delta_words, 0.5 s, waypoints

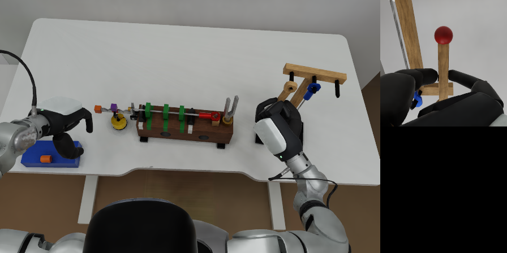R 268 661 415, 28 0 96, -96 -8 28, 14, tips -11 97 188, -10 126 190, -17 98 120, -37 101 116, -58 102 120. L -234 724 324, 19 98 -6, 25 1 97, 47, tips -6 72 201, -4 134 206, 5 92 125, 26 97 121, 46 100 126. Camera 868, 5 89 45, 100 -5 0

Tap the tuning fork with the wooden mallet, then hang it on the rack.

R right 5 down 1 away 15 ccw 1 tipright 1 close 14t500500500i500500500 L right 0 open 3t500501500i500499500l500500500
